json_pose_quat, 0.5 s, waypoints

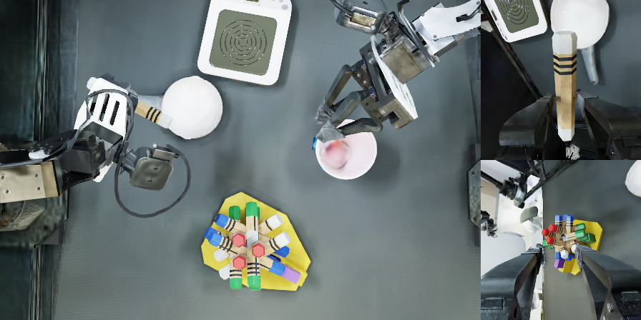R 91 -78 284, -47 76 -45, 66 -3 -75, 33. L 140 205 188, 49 -19 -85, -75 42 -52, 22. Camera 7 -5 863, 7 6 -100, 0 -100 -6
{"right": {"position": [0.091, -0.078, 0.284], "rotation": [0.523, -0.719, -0.457, -0.004], "gripper": 0.033}, "left": {"position": [0.140, 0.205, 0.188], "rotation": [0.167, -0.494, 0.826, -0.213], "gripper": 0.022}}

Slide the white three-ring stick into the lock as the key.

{"right": {"position": [0.139, -0.034, 0.309], "rotation": [0.568, -0.732, -0.363, 0.101], "gripper": 0.034}, "left": {"position": [0.115, 0.131, 0.252], "rotation": [0.223, -0.611, 0.699, -0.298], "gripper": 0.000}}
